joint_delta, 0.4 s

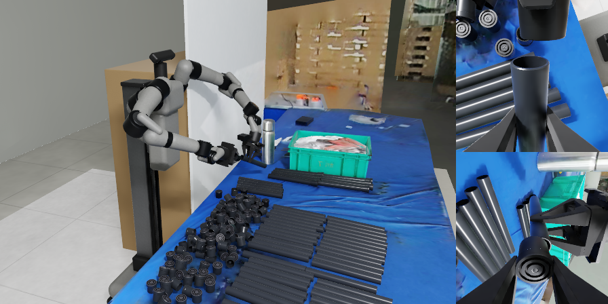R joints -34 70 -60 -124 -49 -23 -2, 362 -35 174, 29 85 -45, 15 42 90, 31. L joints -57 50 -68 -108 11 17 -60, 395 45 138, -15 -44 -88, -94 33 -1, 24. Camera 898 -1663 826, -31 89 -34, 94 33 0

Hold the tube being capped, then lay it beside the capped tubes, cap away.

R498492504502507500489487 L500500500500500500500485
